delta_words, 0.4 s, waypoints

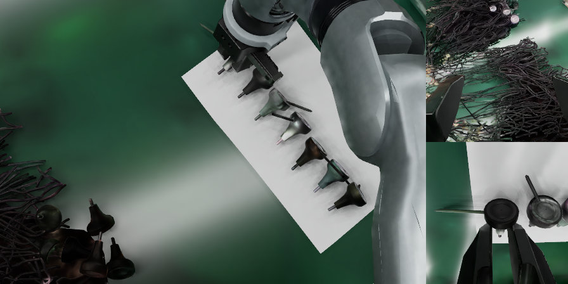R 32 693 186, -18 97 -17, 62 -2 -78, 11. L -337 526 -33, 4 57 82, 100 -2 -4, 82. Camera 717, 2 99 14, 100 -2 0

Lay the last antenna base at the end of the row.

R down 1 away 2 tipaway 0 open 15
